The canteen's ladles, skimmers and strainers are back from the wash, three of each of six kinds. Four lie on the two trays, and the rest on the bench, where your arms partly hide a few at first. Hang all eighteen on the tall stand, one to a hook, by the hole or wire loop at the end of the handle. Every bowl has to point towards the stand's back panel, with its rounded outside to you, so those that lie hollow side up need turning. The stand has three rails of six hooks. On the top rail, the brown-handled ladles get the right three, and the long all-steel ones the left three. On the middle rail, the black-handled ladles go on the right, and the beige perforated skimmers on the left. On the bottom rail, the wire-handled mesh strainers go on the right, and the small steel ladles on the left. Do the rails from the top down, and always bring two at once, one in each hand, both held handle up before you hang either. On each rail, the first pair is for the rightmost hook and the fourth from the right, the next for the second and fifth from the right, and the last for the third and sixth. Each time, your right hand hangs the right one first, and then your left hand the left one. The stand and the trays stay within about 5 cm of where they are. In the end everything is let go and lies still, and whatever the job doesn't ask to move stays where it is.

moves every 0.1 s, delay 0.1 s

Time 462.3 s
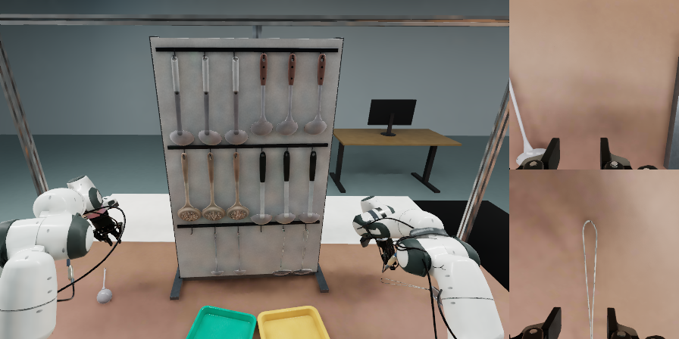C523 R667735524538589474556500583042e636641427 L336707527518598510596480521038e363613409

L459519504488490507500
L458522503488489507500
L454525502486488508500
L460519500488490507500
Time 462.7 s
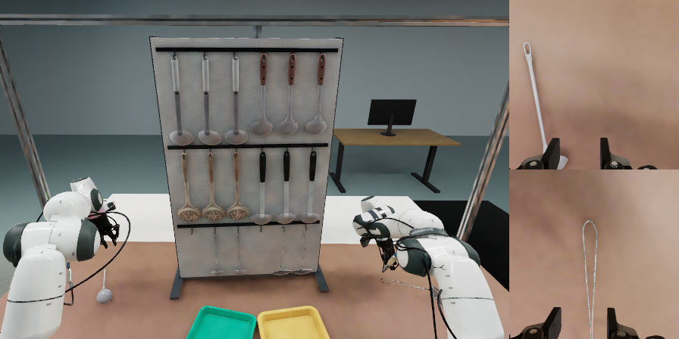C523 R667735524538589474556500583042e636641427 L327714530513599504594486531038e361622418

L461524500489491507500
L464526499490491507500
L465527498490491507500
L469520496491493506500
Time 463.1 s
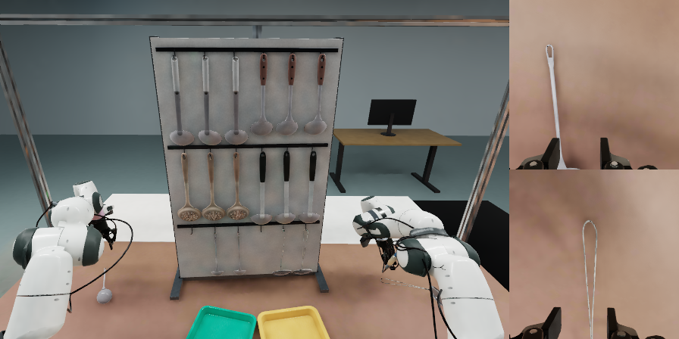C523 R667735524538589474556500583042e636641427 L321722533509600498592492538038e359632425

L474518494492494505500
L477515492494495504500
L480513490494495504500
L481511488495496504500
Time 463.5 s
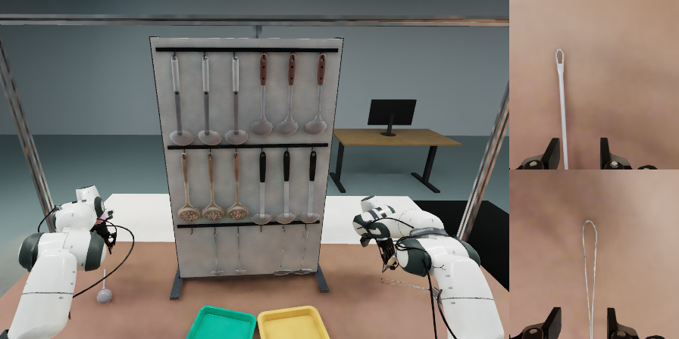C523 R667735524538589474556500583042e636641427 L318729534508600495592495540038e357638428

L482508489495496503500
L482506489496496503500
L481506490496496504500
L482506491496496504500
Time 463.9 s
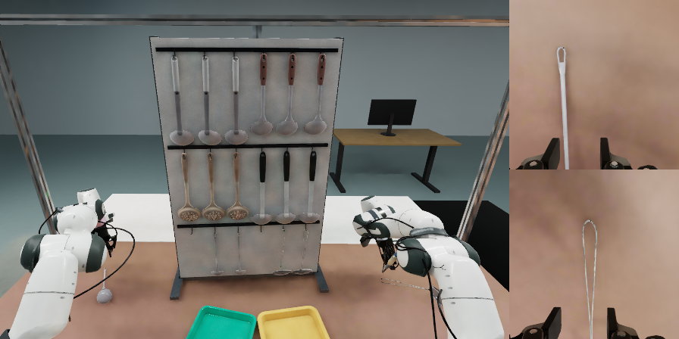C523 R667735524538589474555500583042e636641427 L318733533508599494591496541038e357640429

L482507492496496504500
L482505492497496504500
L482502492497496504500
L482499492497496503500
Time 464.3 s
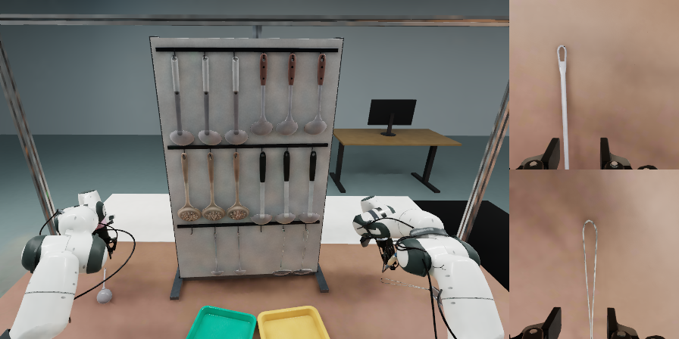C523 R667735524538589474555500583042e636641427 L318735533507599493591496541038e357642429

L482497492498497503500
L482497493498497503500
L483497492498497503500
L486498493498497503500
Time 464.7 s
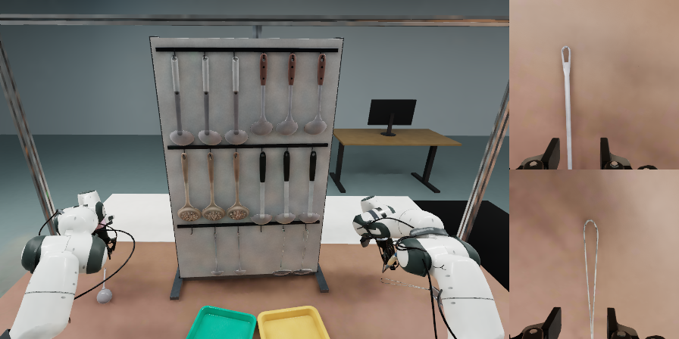C523 R667735523538589474555501583042e636640427 L315735532506600492591498542038e356642429

L492498495
L498498497
L502499499
L504499499
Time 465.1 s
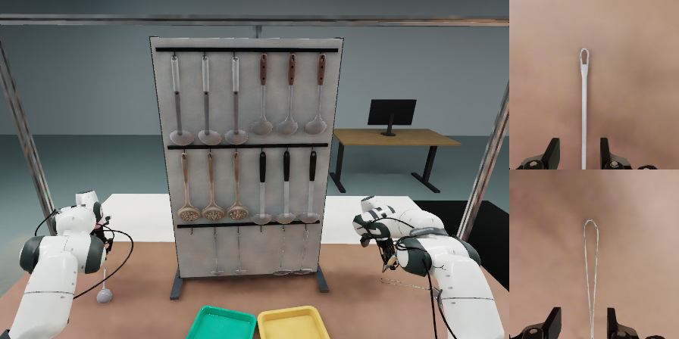C523 R667735523538589474555501583042e636640427 L312735532504600491590500544038e355642429

L503499498
L502499498
L500499498
L500499498
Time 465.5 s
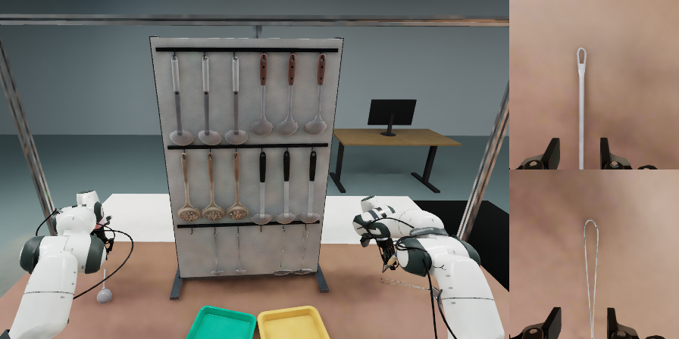C523 R667735523538589474555501583042e636640427 L313735532504600491590500544038e355642429

hold
hold
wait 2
R506513497 L501514498
R512527494 L501529496
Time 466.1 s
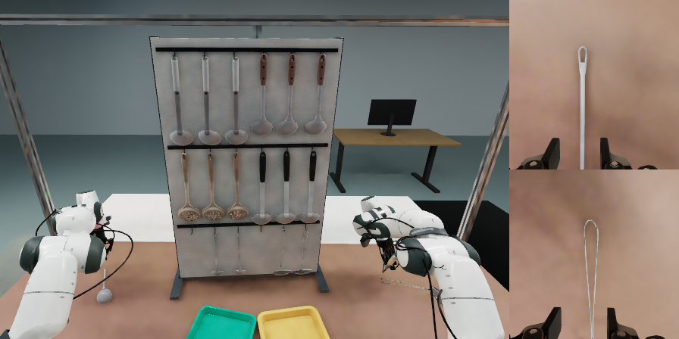C523 R667735523538589474555501583042e637640427 L313735531504599491590500544038e355642429

R513528494 L500531495
R516534494 L498541496
R517535495 L497543497
R516533497 L497540498
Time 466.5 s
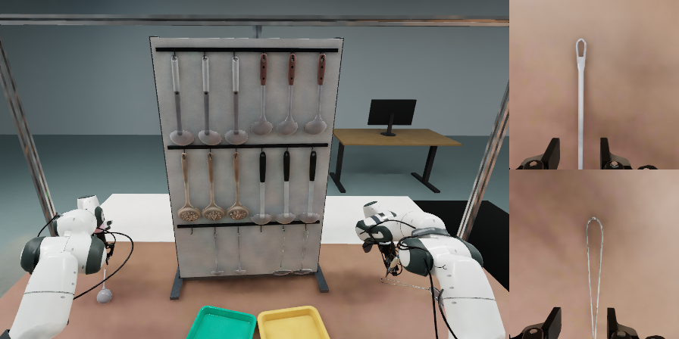C523 R670744520537589473555503583042e638640427 L314743529505599489589500545038e355643430

R515531498 L497537499
R513527500501500497500 L497532500
R512524501502500497500 L497527501
R510518504502500497500 L497520502
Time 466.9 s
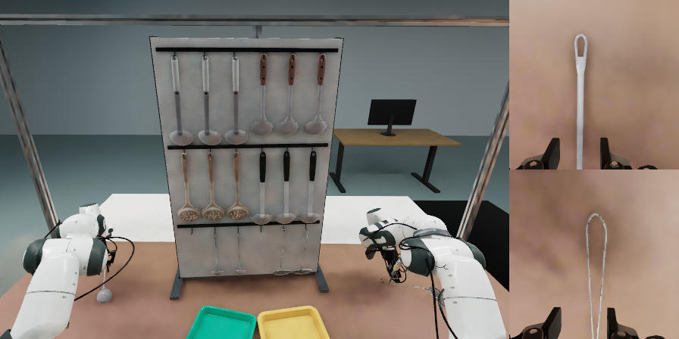C523 R673751517536589472555504583042e640641427 L314752528505599489589501545038e356646431

R510516505502500497500 L497517502
R510514505502500497500 L498516502
R510515506502500497500 L498516502
R510515506503500497500 L498517502
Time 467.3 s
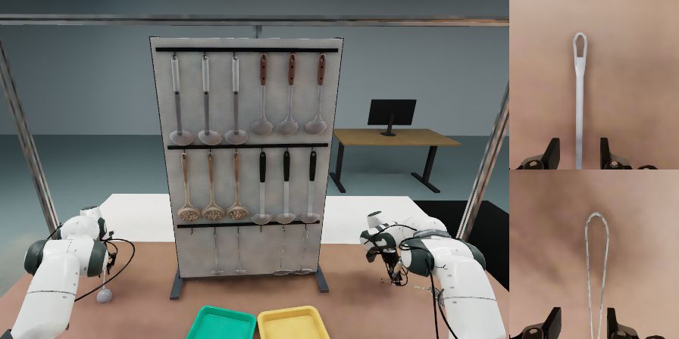C523 R674753516537589472555504583042e640642427 L314755528505599489589501545038e355647431

R510516505503500497500 L497517502
R510516505502500497500 L497518503
R509513505502500497500 L497516503
R508511506502500497500 L497513503
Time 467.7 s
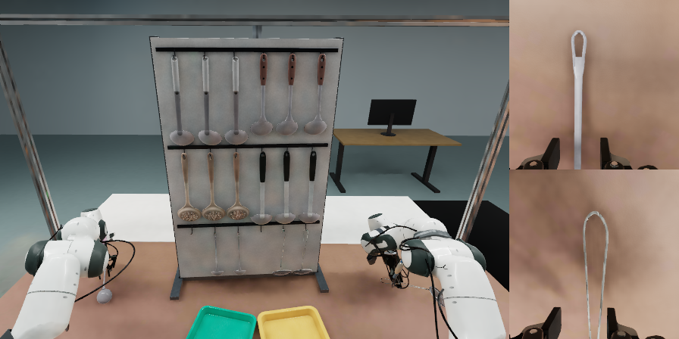C523 R675756515537589472555504583042e641642427 L314758527505599489589501545038e355648432

R507509507502500497500 L497510503
R507507508502500497500 L497508504503501500500
R506507508503500497500 L497507504503501500500
R505506507502500498500 L497507504503501500500
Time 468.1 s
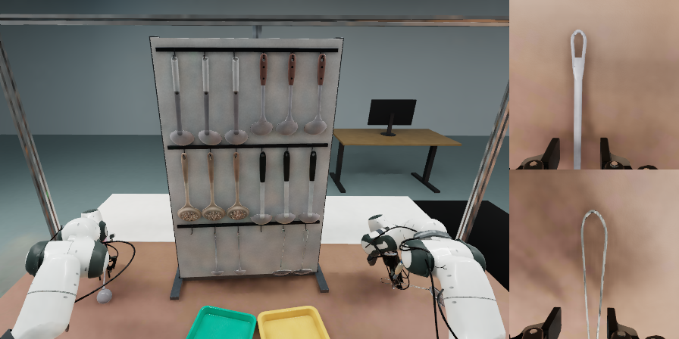C523 R676757516538588473555502584042e641643427 L314758527504599489589501545038e355648432

R504505505 L498507502
R502502504 L500506501
R501500504 L502503501
R500499504 L502501501
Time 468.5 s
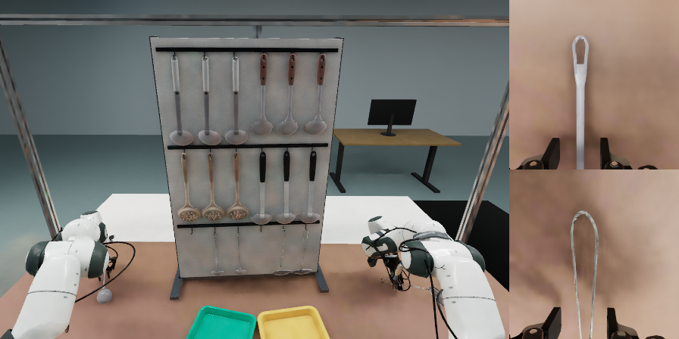C523 R677758516539588474555501584042e641644428 L313760528504599491590501544038e355649432

R500499503 L501499501
hold
hold
R499500498
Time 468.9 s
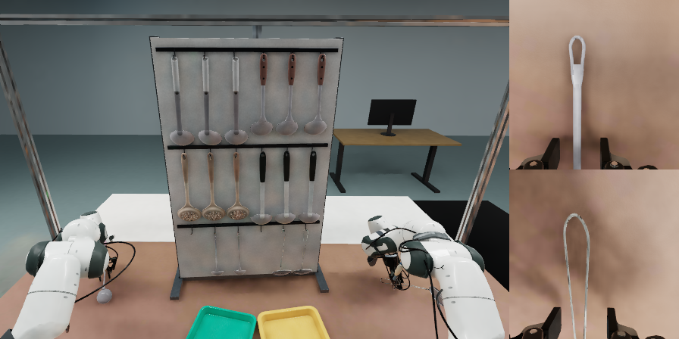C523 R677758518539589474555500584042e641645428 L313760528505600491590500544038e355649432

R499499498
R499499498
R499499498
R499499498
R499499498
R499499498
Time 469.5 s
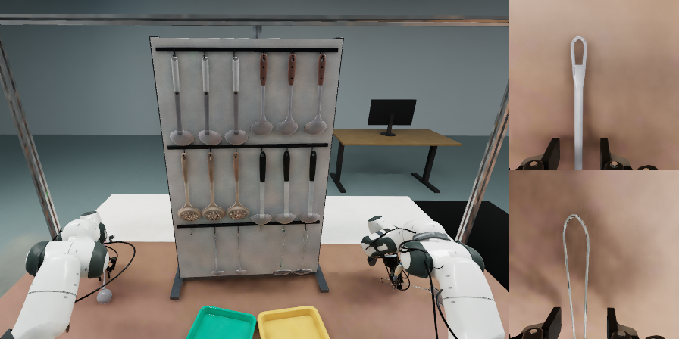C523 R677758517539588474555500584042e641645428 L313760528505600491590500544038e355649432

R499499498
R500499499
hold
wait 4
R500499500500500500460 L500500500500500500462
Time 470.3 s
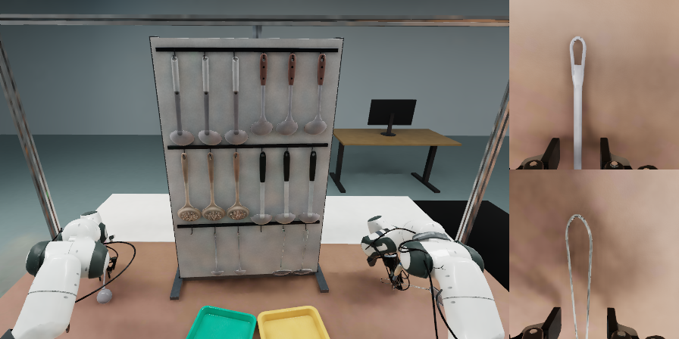C523 R677758517539588474555501583042e641645428 L313760528504600491590500544038e356649432

R500499500500500500460 L501500500500500500462
R500499500500500500460 L501500500500500500463
R500499499500500500473 L501500500500500500479
R500499499500500500488 L500500500500500500494
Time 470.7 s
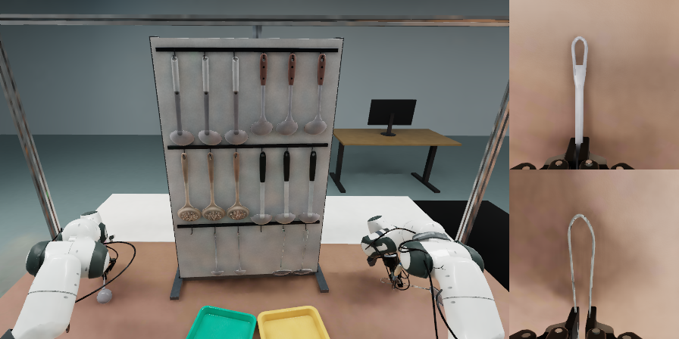C523 R677758517539588474555501583011e641645428 L313760528504600491590500544006e356649432

R500499499500500500489 L500500500500499500494
R500499499500500500489 L500500500500499500494
R500499499500500500489
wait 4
R500488499 L500488499
R500476499 L500476499
R500465499 L500465499
R499459499 L502457498
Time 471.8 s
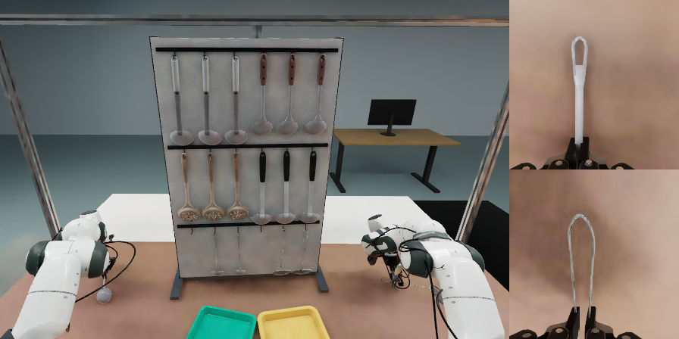C523 R677754518539588474555500583011e641643427 L313757529504600493590500545006e356647431

R498458498 L503454496
R496460497 L503454494
R495474496 L502468493
R495487495 L500481492
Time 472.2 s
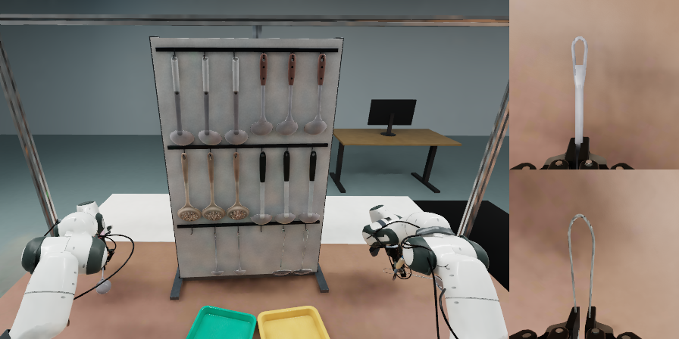C523 R678741518541588474555499583011e640638425 L314744530505600494589498545006e356642430

R495498495 L499493491497501501494
R495504494 L499499491497501501494
R495505495 L499500491497501501494
R495504496 L499499493497501501494
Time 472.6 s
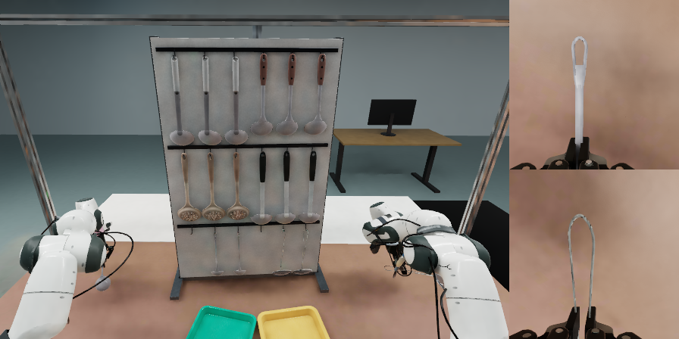C523 R678740518541588474555499583011e640636424 L314743529506600493589498545006e356641429

R495503497 L499498495
R495501499 L500498497
R496500500 L501497500
R498499500 L501497501
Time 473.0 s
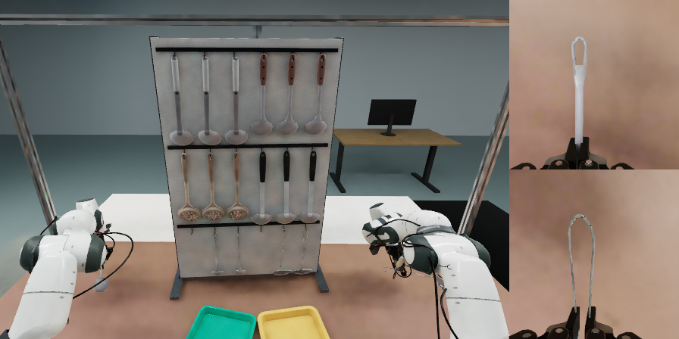C523 R677741517540588473555501583011e640636424 L313743528505599491590500544006e356641429

L502498501
hold
hold
R501502501
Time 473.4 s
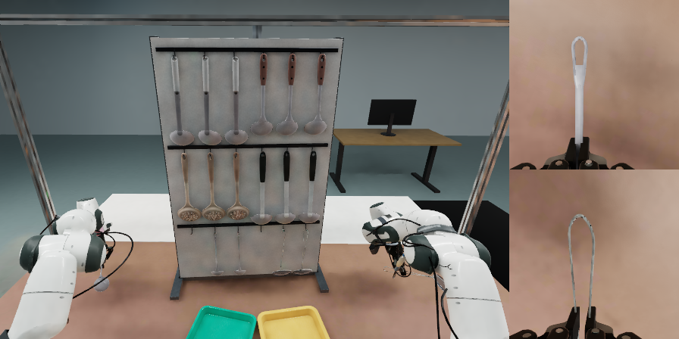C523 R677740517539588473555501583011e640636424 L314742528505599491590500544006e356640429

R501502502
R500502502
R500501502
hold
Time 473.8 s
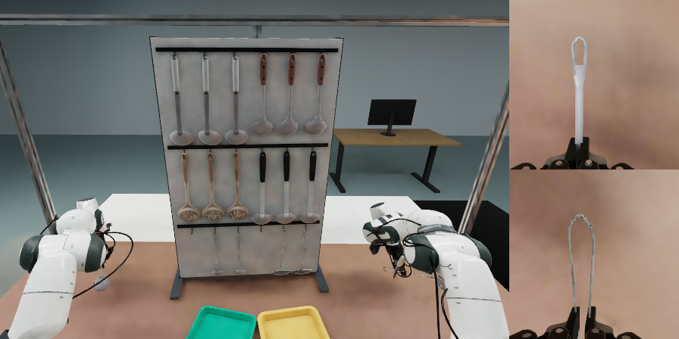C523 R677740517539588473555501583011e640635424 L314743528505599491590500544006e356640429

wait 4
R496486499501501500490 L501487500501500501494
R492471497502501501490 L503475499
R480466491505503502490 L508467498503500502494
R469465483507505504490 L514464495504500502494
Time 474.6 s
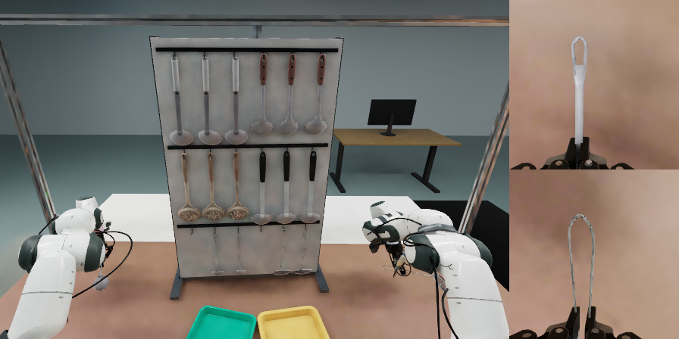C523 R675736518538589476555500583011e640632422 L313738529504600492590500544006e357638427

R461469475509507504490 L519465492504500503494
R470480477507506503490 L515477492504500502494
R469486474507506503490 L518481491506499504494
R467491474508507503490 L519483489508499505494
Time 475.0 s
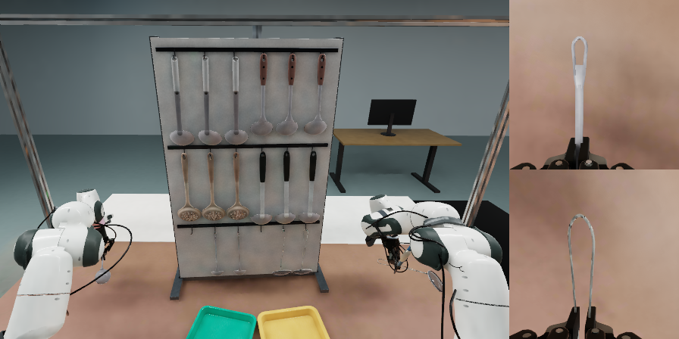C523 R665728514532593481559496581011e638622415 L319729528503600496590499544006e360629423

R461494473510508504490 L523481488509499506494
R468494477508507503490 L520483487507499505494
R467492475508507503490 L522480485508499505494
R465490475509508503490 L521479486509499505494
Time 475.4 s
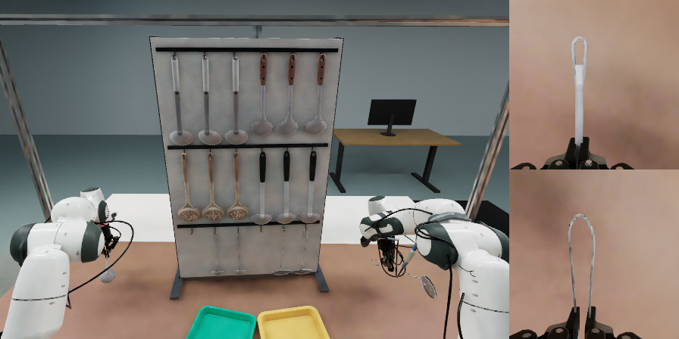C523 R654728509527595487563492577011e636614408 L326724526499600502590500544006e365620417

R460490475511508504490 L523478486511499505494
R467491478509507503490 L519482487509499504494
R466490476509507503490 L521481486509499504494
R464489476509508504490 L521479486509499505494
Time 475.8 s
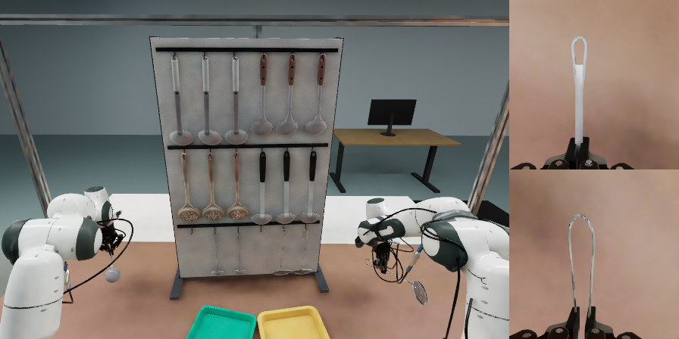C523 R643726504523597495568488573011e634608400 L333718524495599511590500543006e368612409

R460489475510508505490 L523477487511499506494
R468490479508507503490 L519480489509499504494
R466490479509507503490 L521479488510499504494
R464489479510508504490 L520478487510499504494
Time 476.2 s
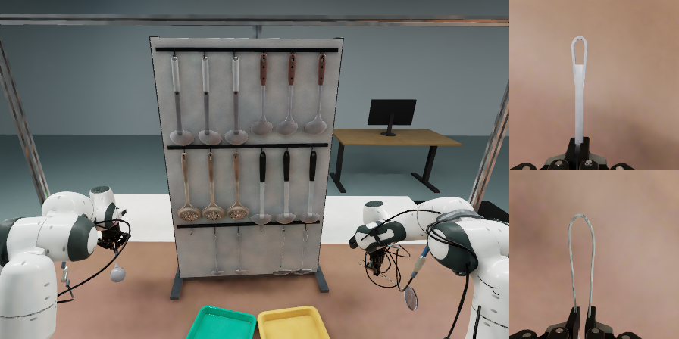C523 R633724499518598502572485567011e632603392 L340713522491598518590501543006e371606400

R458489479511508505490 L523476488512499505494
R467490481509507504490 L520480489510499503494
R465489481509507504490 L522480488510499502494
R463488483510507505490 L522480488510499503494
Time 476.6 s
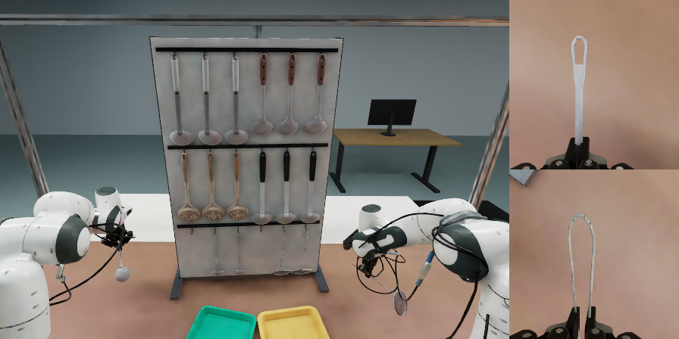C523 R622722495514598511577482562011e630599385 L347707519486595526590501543006e371601392

R458488483511508506490 L524478489512499504494
R465490485509507505490 L521481491510499502494
R464489485509507505490 L525481490510500502494
R462488487510508505490 L525481489511500502494
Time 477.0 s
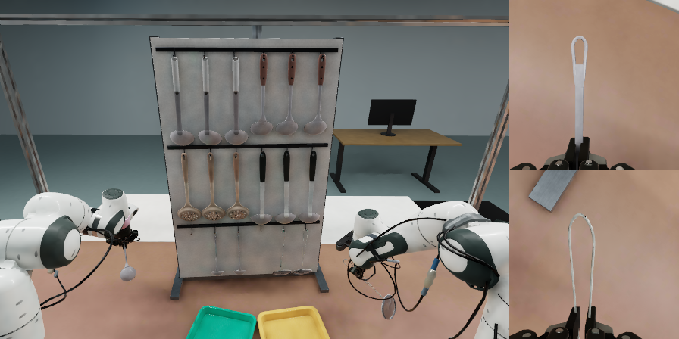C523 R610721491510598520581480555011e628597379 L354702517481592534590502544006e370598385

R456487488511509506490 L528480489513500503494
R464488490509507504490 L524483490510500501494
R464488491510506503490 L526484489510500500494
R464487493511507503490 L527484489511500501494
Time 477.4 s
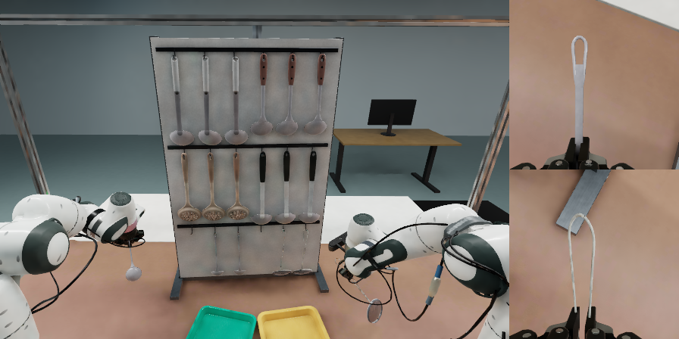C523 R598719488506596528586481548011e626595374 L361698514476587542590503544006e369596378

R459486494512508504490 L532483489512500502494
R466488494510506503490 L529487490510500501494
R465488496510506503490 L531488490510501500494
R463487498511506504490 L531488490510501501494
